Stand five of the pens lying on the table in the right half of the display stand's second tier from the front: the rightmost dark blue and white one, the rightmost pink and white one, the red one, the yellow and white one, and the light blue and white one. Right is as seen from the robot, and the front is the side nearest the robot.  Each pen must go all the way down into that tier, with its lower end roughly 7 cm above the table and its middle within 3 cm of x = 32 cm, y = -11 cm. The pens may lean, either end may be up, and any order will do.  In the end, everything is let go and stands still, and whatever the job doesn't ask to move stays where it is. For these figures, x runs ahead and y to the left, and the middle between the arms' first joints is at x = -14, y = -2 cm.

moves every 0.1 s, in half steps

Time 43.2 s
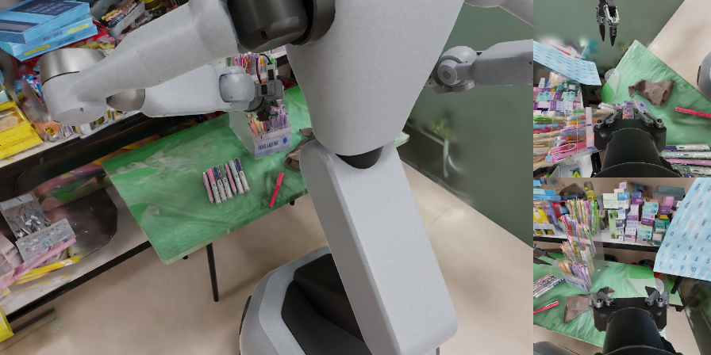C544 R572689543441556558568496573090e664604437 L508693516537567565508567426022e420606410

L491546447490476476500
L488550446488474477500
L492546447488474477500
L491548447487472479500
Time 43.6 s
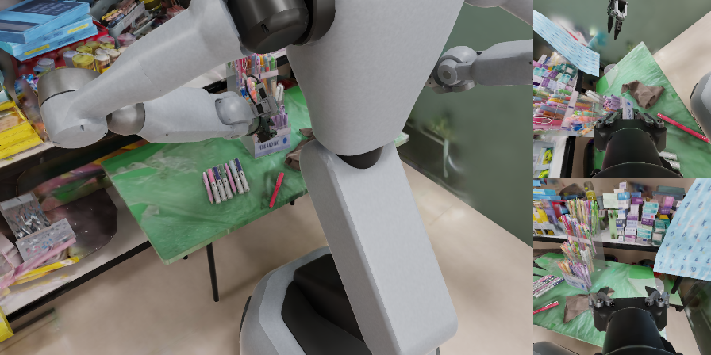C544 R572689543441556558568496573090e664604437 L506702506536565566533558425022e422609400

L494548446487472479500
L494546446487472479500
L492548445487472479500
L494546446487470479500
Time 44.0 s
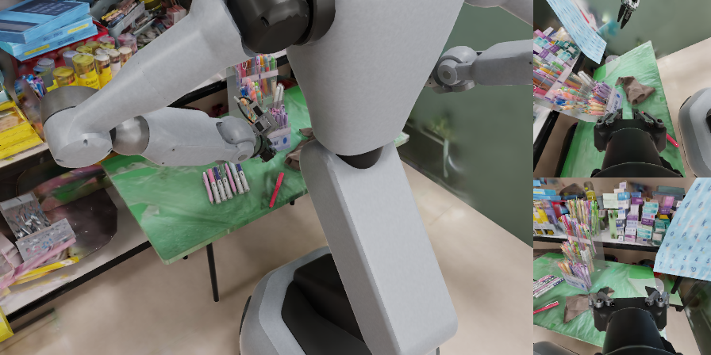C544 R572689543441556558568496573090e664604437 L505710496532566568556544430022e425612392

L494548446487470479500
L496546445487470479500
L492546445486470482500
L496546445486470482500
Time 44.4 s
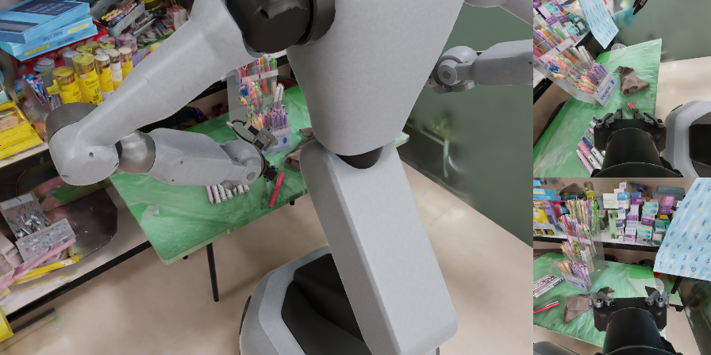C544 R572689543441556558568496573090e664604437 L504719486527568568576529441022e428615386

L496546445488470481500
L496546445487470479500
L496542450486472482500
L496534460488476488500
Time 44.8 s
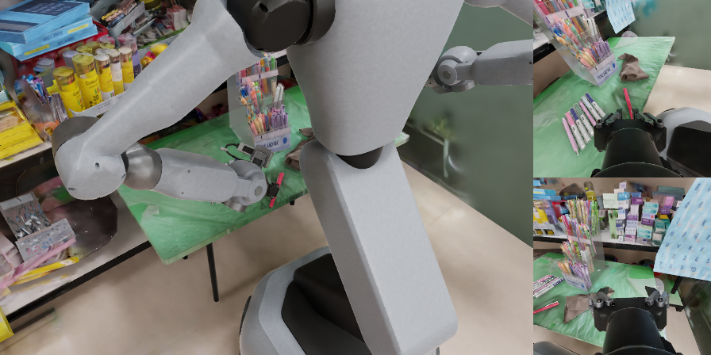C544 R572689543441556558568496573090e664604437 L502727476522571567589513457022e431617381

L501528467491482489500
L500516480495490493500
L497514484496490495500
L498514486498490494500
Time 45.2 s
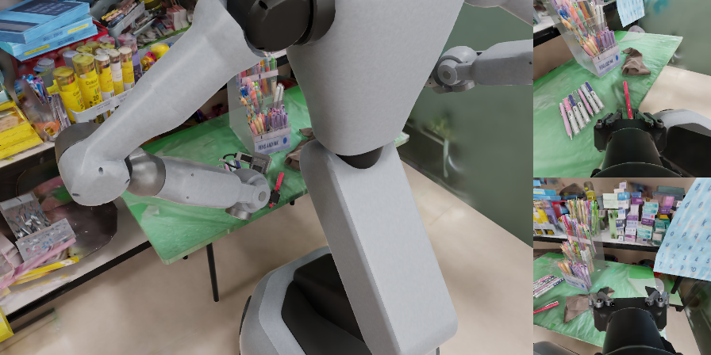C544 R572689543441556558568496573090e664604437 L502730472520572566593507464022e433618379

L501516482496492495500
L498514486496492495500
L501508491498492494500
L501508491498494496500
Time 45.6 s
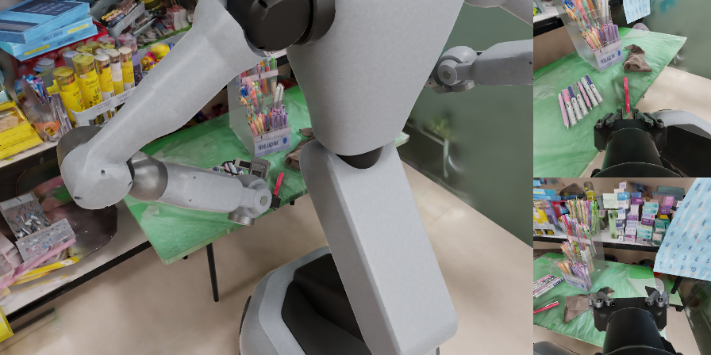C544 R572689543441556558568496573090e664604437 L502733469519573566595503469022e434618377

L501508491497496499500
L501508491497496497500
L501508491497494497500
L501506493
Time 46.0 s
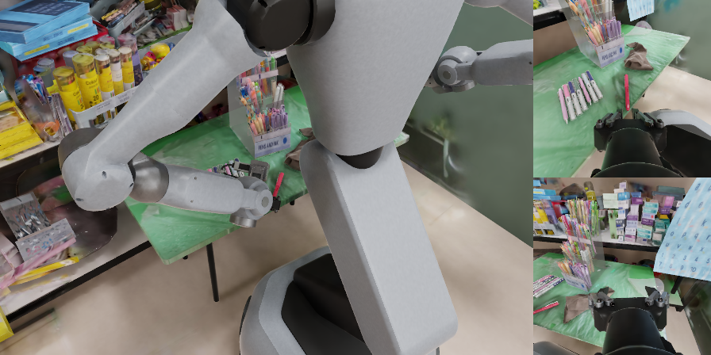C544 R572689543441556558568496573090e664604437 L502734468518574565596501473022e434619377

L503504497
hold
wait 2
L504508516
L509516531
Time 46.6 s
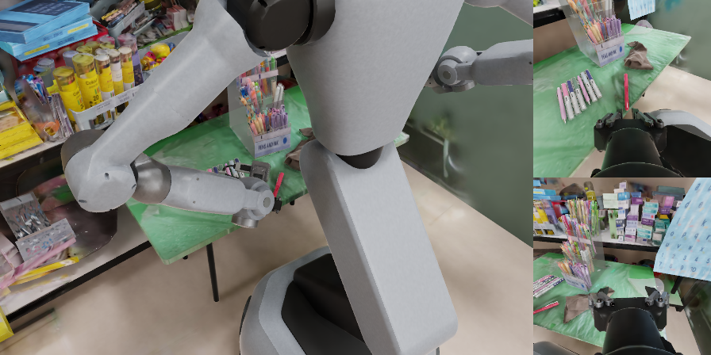C544 R572689543441556558568496573090e664604437 L503735469518574565596500473022e435620378

L508520534
L503522523
L499520509
L500516504
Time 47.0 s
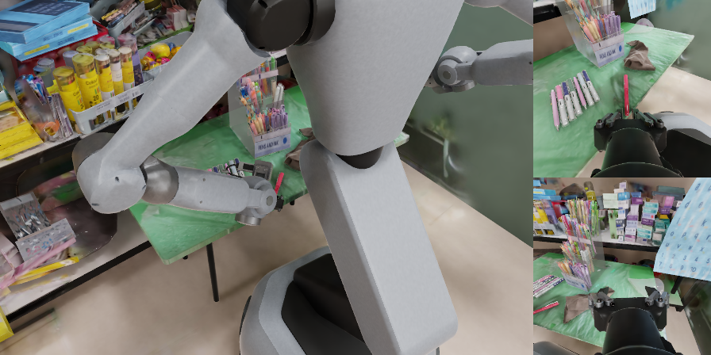C544 R572689543441556558568496573090e664604437 L504739473518574565596500473022e437624380

L499510503
L499506503
L499502503500500500478
L500502500500500500478
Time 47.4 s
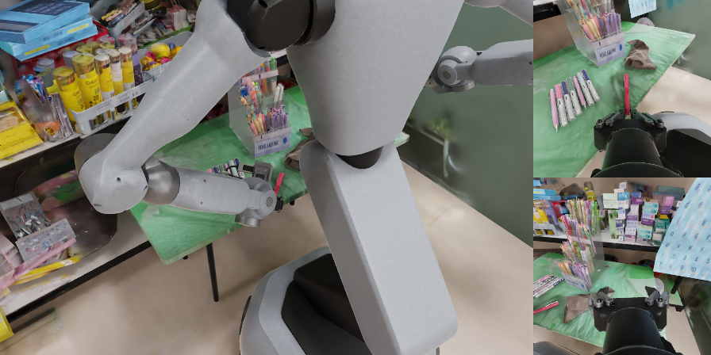C544 R572689543441556558568496573090e664604437 L504740473518574565596500473012e438624381

L500500500500500500487
L500500500500500500491
L500500500500500500491
L500500500500500500491
L499470494
L497440488
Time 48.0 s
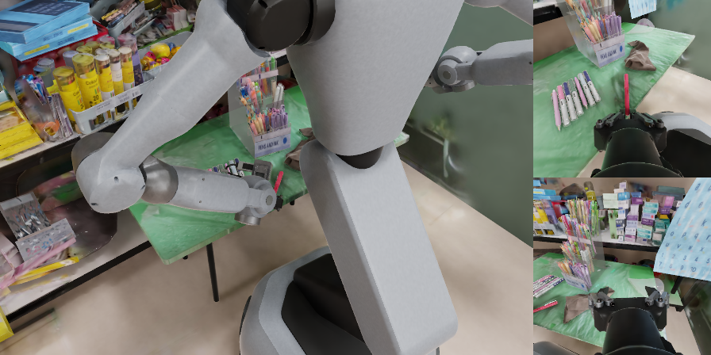C544 R572689543441556558568496573090e664604437 L503738473518574565596501473011e437624380

L497422499507510501491
L502420514512518503491
L498422531515520504491
L501420543515520504491
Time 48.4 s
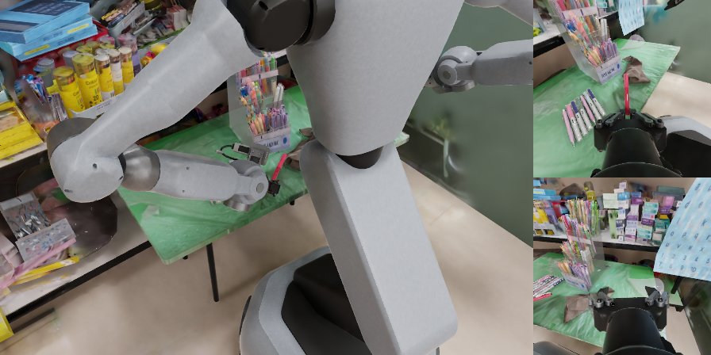C544 R572689543441556558568496573090e664604437 L503721476523569569593506463011e430614378

L498420555516520506491
L496418562516520506491
L496418571514520507491
L494416579515520509491
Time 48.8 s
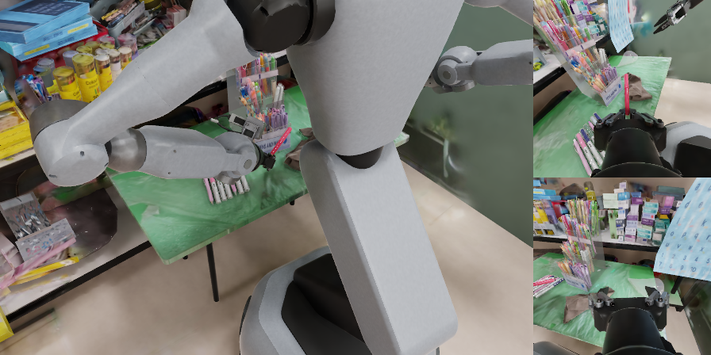C544 R572689543441556558568496573090e664604437 L502706488530563571586514451011e426609381

L495414585515518509490
L495418585513518510490
L497418590513518510490
L497416595514518512490
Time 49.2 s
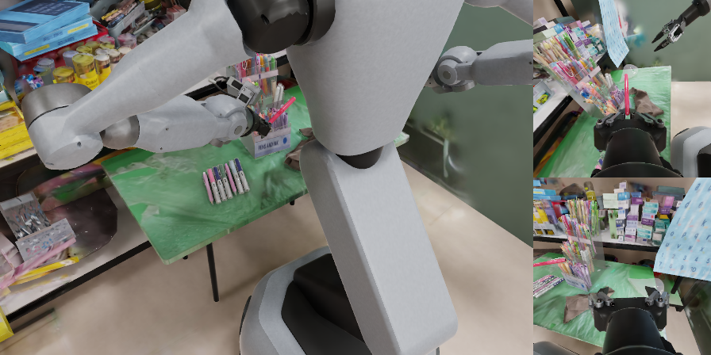C544 R572689543441556558568496573090e664604437 L502691505536560572577524441011e422607388

L500416596510516513490
L499418594509516516490
L504416596509514516490
L500420596508512518490
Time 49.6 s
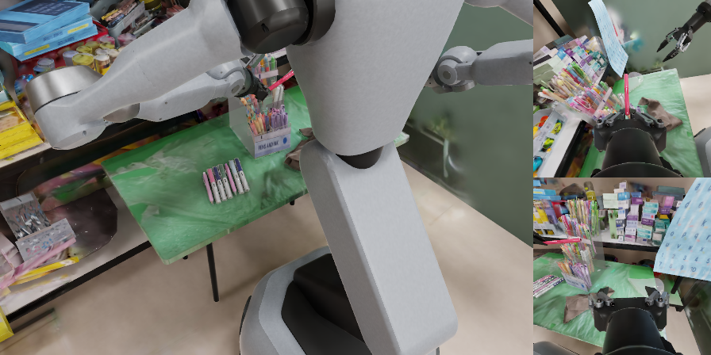C544 R572689543441556558568496573090e664604437 L502676523536561570567535435011e420607401

L504418596505512522490
L501420595504510524490
L506416595500508526490
L505420593497506529490e480362672
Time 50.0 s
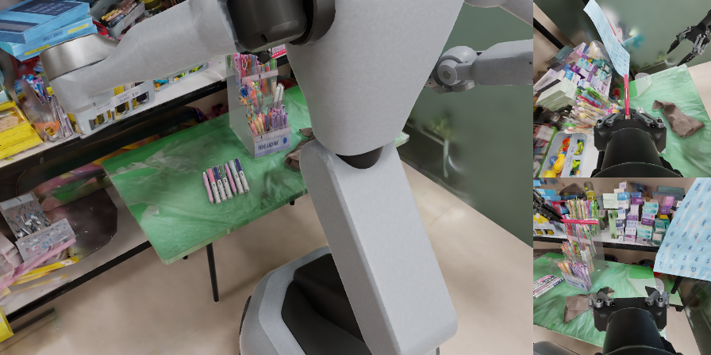C544 R572689543441556558568496573090e664604437 L504661541531567568557544431011e420601422

L504446559516538552490
L486482523529568579490e486332589
L488510497526574582490e500356561
L491506495526576580490
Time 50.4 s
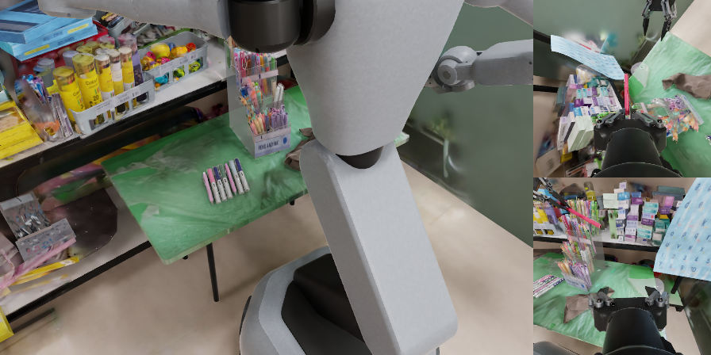C544 R572689543441556558568496573090e664604437 L504656546528568568492572431011e418571442

L493506494527576580490
L490504498529576579490
L493506494527576578490
L490504498527576580490
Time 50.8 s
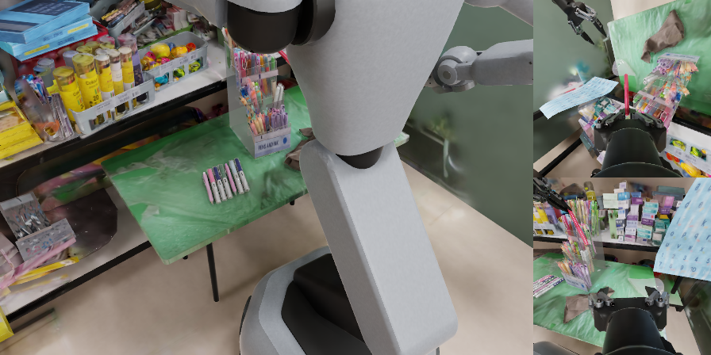C544 R572689543441556558568496573090e664604437 L505656546528568568430563465011e423552451

L489504500527576580490
L489504500527574580491
L489502500529574579490
L490502498529576579490e573432538
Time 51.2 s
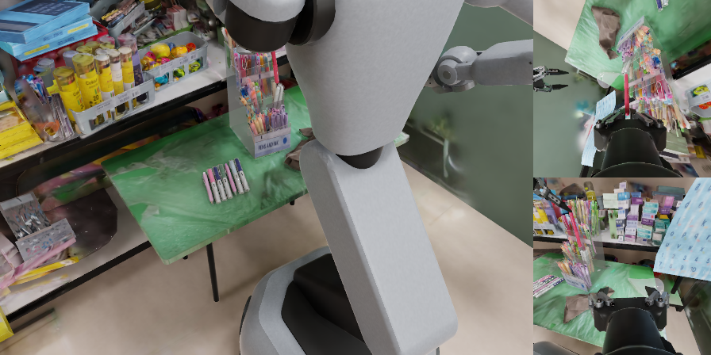C544 R572689543441556558568496573090e664604437 L504657546526569568405506531011e439533462

L488504498515542546490e536468517
L491502499503508512490
L496500500
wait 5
L503530501501500502490
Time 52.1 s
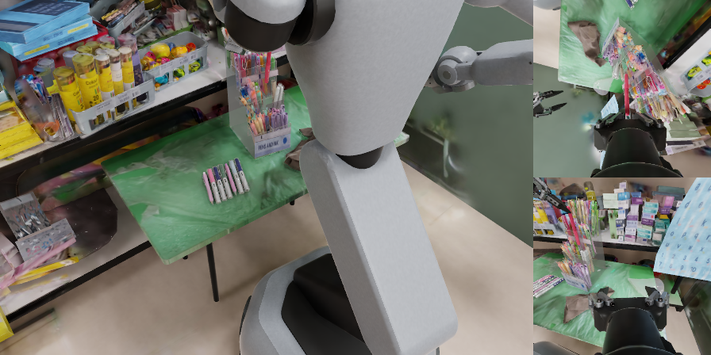C544 R572689543441556558568496573090e664604437 L503658546525569568409492541011e442531464

L505560502501500506490
L507576497499500507490e488574529
L507572501e478584520
L507574501499498503490
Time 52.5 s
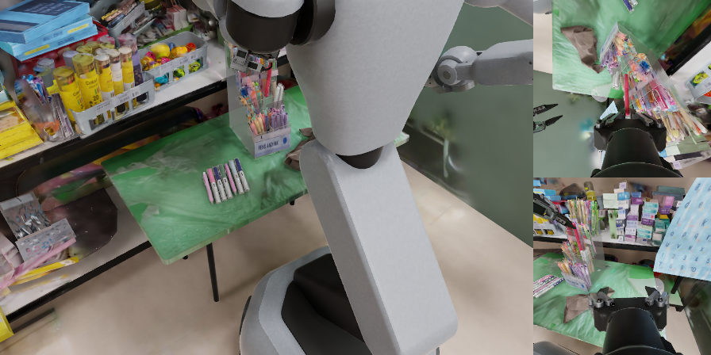C544 R572689543441556558568496573090e664604437 L504671546522570568410488541011e441543469

L507568501
L507544501501502502490e484558503
L499536503e472558490
L500534504500498500490
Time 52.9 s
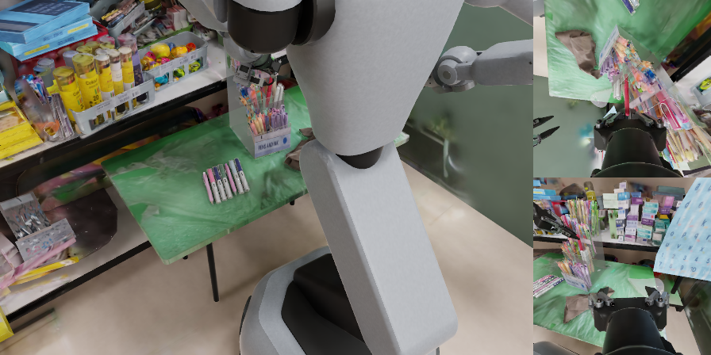C544 R572689543441556558568496573090e664604437 L505681546521570568410486542011e440554471

L503534501
L501528502e487542495
L499522503501498502490e479542487
L499518503
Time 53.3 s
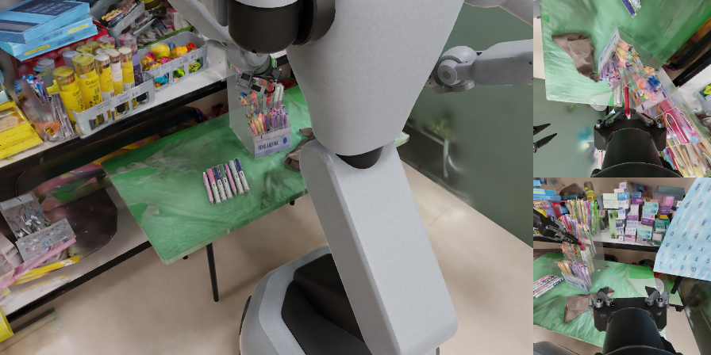C544 R572689543441556558568496573090e664604437 L505686546520570568410486541011e438561471

L503514503
L501512502
L501512502e486526487
L500512500e482530484
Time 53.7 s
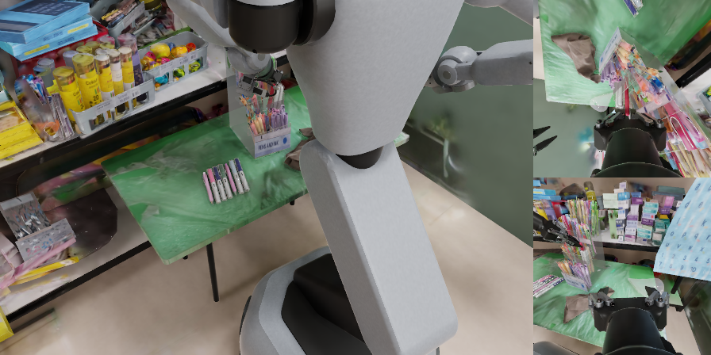C544 R572689543441556558568496573090e664604437 L506688546520570568410485542011e437564470

L496512502
L501508502
L499504503
Le493510494
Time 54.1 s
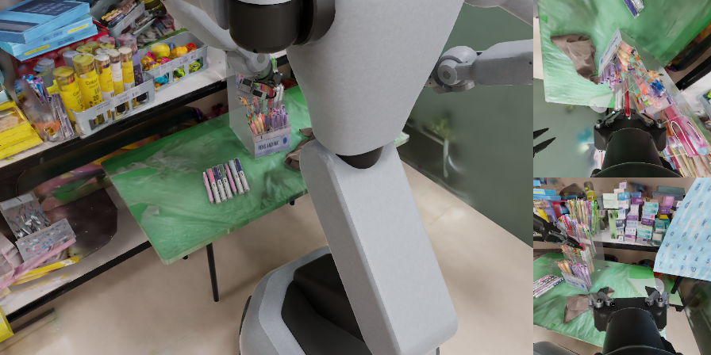C544 R572689543441556558568496573090e664604437 L506689546520570568410486541011e436567469

Le493510494
hold
hold
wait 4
L500502500499500503514
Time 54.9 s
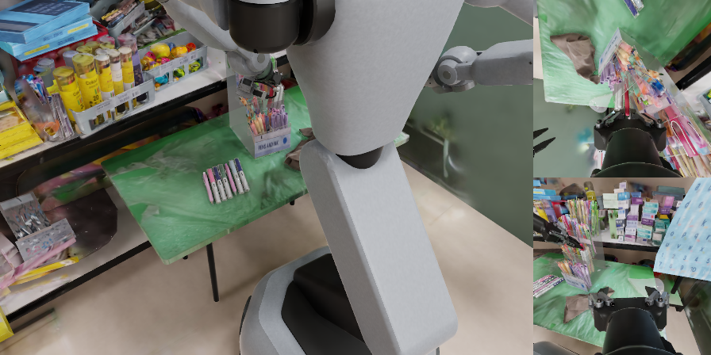C544 R572689543441556558568496573090e664604437 L505689546520570568410485541011e435568468

L500502500499500503506
hold
hold
hold
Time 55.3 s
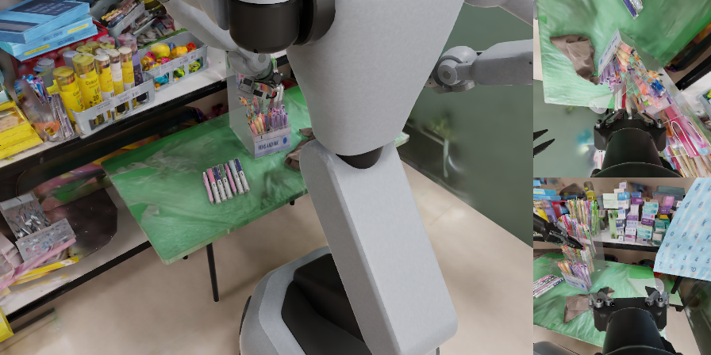C544 R572689543441556558568496573090e664604437 L505690546519571568410485541017e435568469

hold
hold
L501478487
L500456474
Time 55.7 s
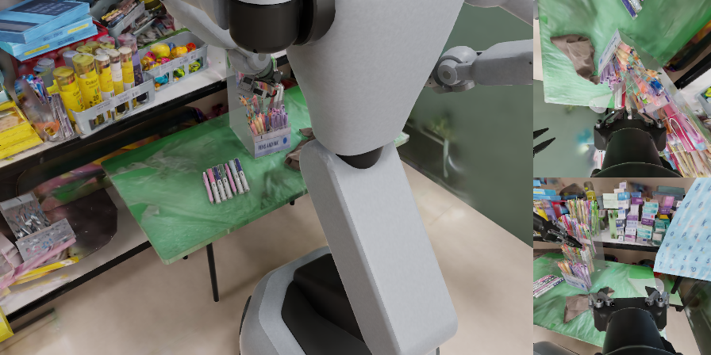C544 R572689543441556558568496573090e664604437 L505687545519571568410484541017e434566467

L516444445499510498500
L531444424499518498500e471456462
L522468445488478466500e455510445
L509490476476436434500
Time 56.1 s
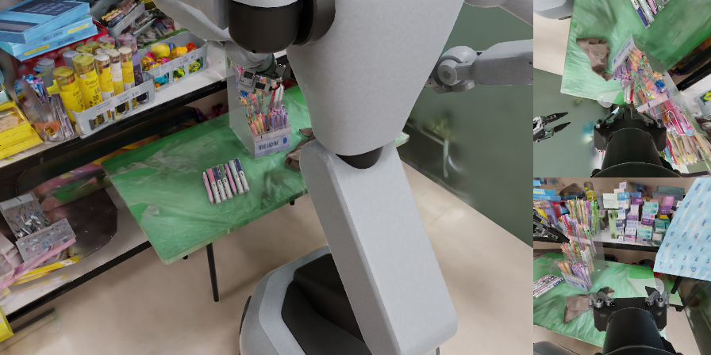C544 R572689543441556558568496573090e664604437 L508678535524571566405501532017e428563459

L507498495473422422500
L509498496473424422500
L508496499473422422500
L506498499472422423500
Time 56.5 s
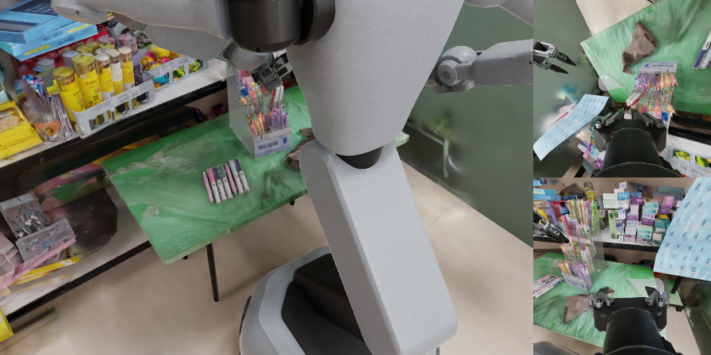C544 R572689543441556558568496573090e664604437 L509679535525571566420554472017e420581445

L507496501473422422500
L503496503474420424500
L502498499472420425500
L503496501472422425500e519606422
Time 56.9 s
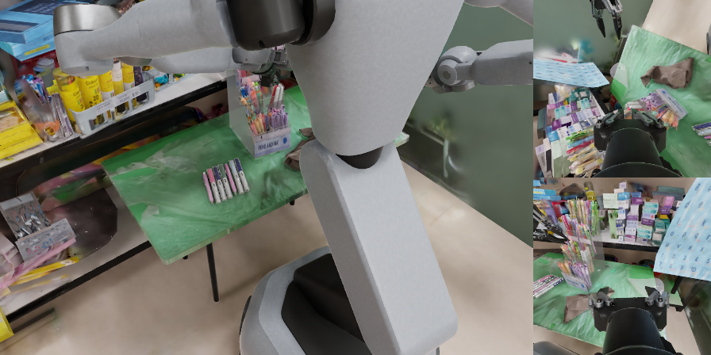C544 R572689543441556558568496573090e664604437 L509678535526571566487570430017e420598431

L489514485486450441500e511580404
L477532466499474457500
L462552451498480466500
L469548452497480468500
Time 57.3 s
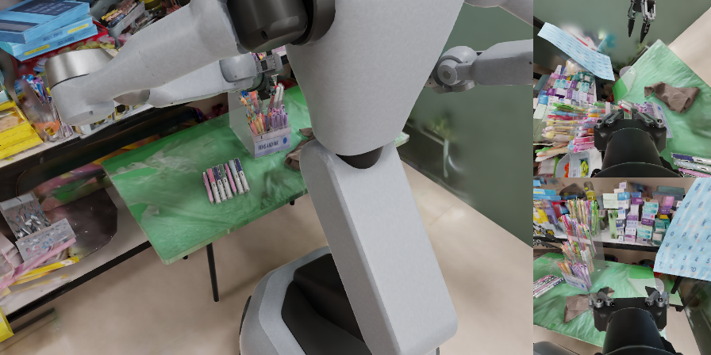C544 R572689543441556558568496573090e664604437 L506683529534563570525566429017e421609413

L469548452496478471500
L473546453497476473500
L475548452496474476500
L477548451494472476500
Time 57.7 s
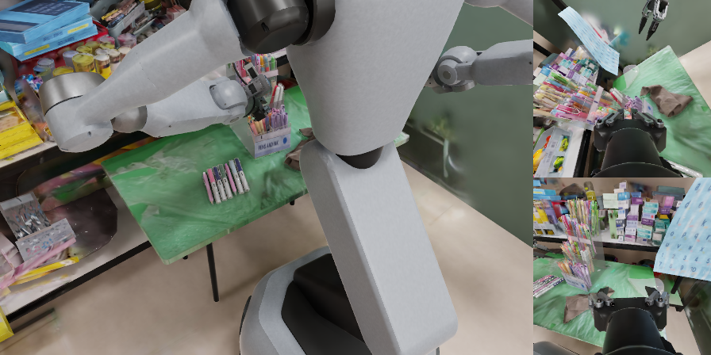C544 R572689543441556558568496573090e664604437 L501692521533557575549557434017e423611400

L478546453495472478500
L480546452495472478500
L480548452493470479500
L480548452491468480500
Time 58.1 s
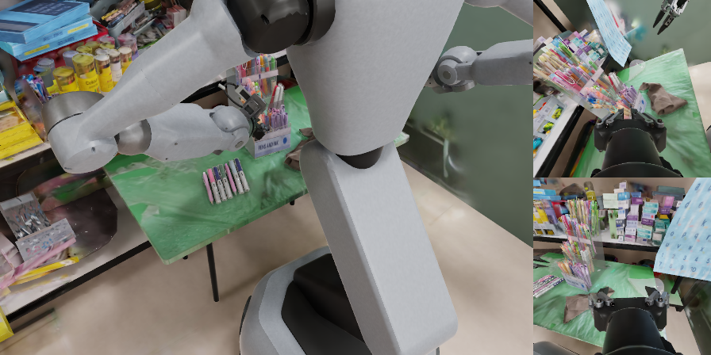C544 R572689543441556558568496573090e664604437 L496700512526555579570546446017e426614391

L482546453492468482500
L482546453490468482500
L483548455490468482500
L485546459492468482500
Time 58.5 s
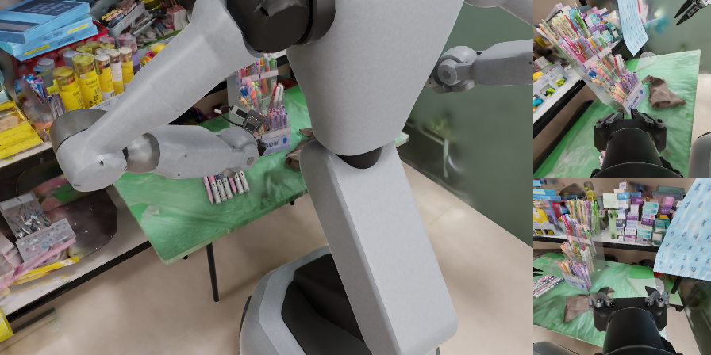C544 R572689543441556558568496573090e664604437 L492709504514557581587532462017e430618385

L484548457490466482500
L484548457489466485500
L486546458489466485500
L486546456488466483500
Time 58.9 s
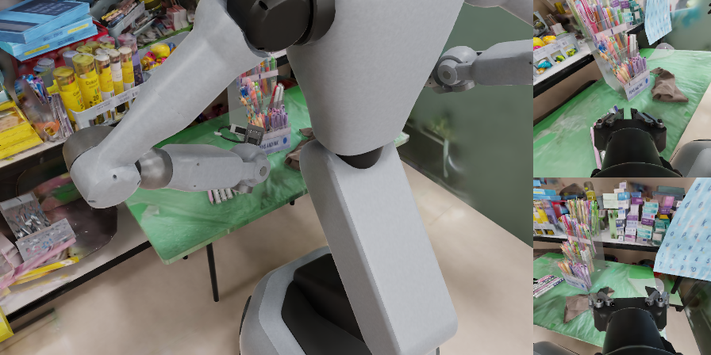C544 R572689543441556558568496573090e664604437 L488718496501562578597519483017e436622381

L484546457488466483500
L483546460489466485500
L492528475494480492500
L492524477495482493500
